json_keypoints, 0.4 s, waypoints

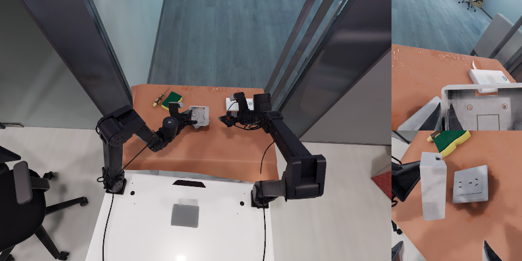R 308 -140 188, 34 69 -64, 56 -69 -46, 65. L 361 24 126, 88 -42 -24, -28 -84 46, 4. Camera -177 -40 979, 46 3 -89, 9 -100 1
{"right": {"points": [267.6, -223.4, 264.8, 284.5, -110.9, 207.7, 331.8, -169.8, 168.8]}, "left": {"points": [255.8, 74.1, 154.5, 357.6, 13.9, 131.1, 364.2, 34.2, 120.0]}}

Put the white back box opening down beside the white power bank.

{"right": {"points": [291.1, -187.9, 253.4, 300.9, -68.1, 211.2, 354.3, -118.5, 167.3]}, "left": {"points": [259.3, 62.7, 157.2, 364.3, 4.2, 150.3, 370.5, 20.0, 139.7]}}
